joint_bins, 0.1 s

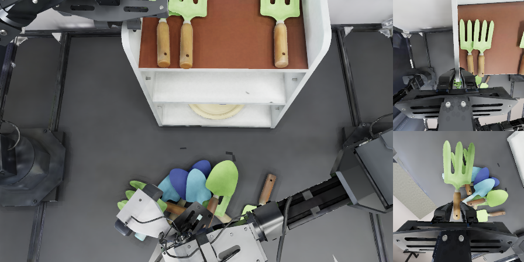R joints 22 37 -34 -9 81 60, -176 56 135, 11 17 -98, 80 -61 -2, 20. L joints 13 8 -39 21 115 -64, 152 119 393, 34 1 -94, -3 -100 -3, 11. Camera -160 3 791, 31 2 -95, -1 -100 -2

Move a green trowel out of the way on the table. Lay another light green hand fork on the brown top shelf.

127 117 134 126 134 140 0 128 128 128 128 128 128 0
